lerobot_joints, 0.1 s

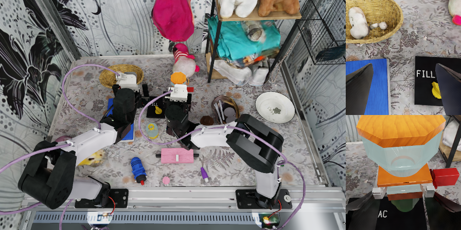R joints 57 112 61 52 62 2, 383 11 166, 100 -8 1, -8 -100 -4, 56. L joints -26 81 39 25 -23 -9, 397 185 158, 97 -2 -25, -2 -100 1, 81. Camera -117 6 852, 50 3 -86, 1 -100 -3
{"right_j1.pos": 56.7, "right_j2.pos": 112.5, "right_j3.pos": 60.8, "right_j4.pos": 52.0, "right_j5.pos": 61.9, "right_j6.pos": 2.3, "right_grip.pos": 63, "left_j1.pos": -25.9, "left_j2.pos": 80.6, "left_j3.pos": 38.6, "left_j4.pos": 25.3, "left_j5.pos": -22.6, "left_j6.pos": -8.5, "left_grip.pos": 90}

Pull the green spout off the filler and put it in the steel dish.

{"right_j1.pos": 56.0, "right_j2.pos": 114.6, "right_j3.pos": 61.1, "right_j4.pos": 53.7, "right_j5.pos": 61.2, "right_j6.pos": 1.4, "right_grip.pos": 62, "left_j1.pos": -25.9, "left_j2.pos": 80.6, "left_j3.pos": 38.6, "left_j4.pos": 25.3, "left_j5.pos": -22.6, "left_j6.pos": -8.5, "left_grip.pos": 90}
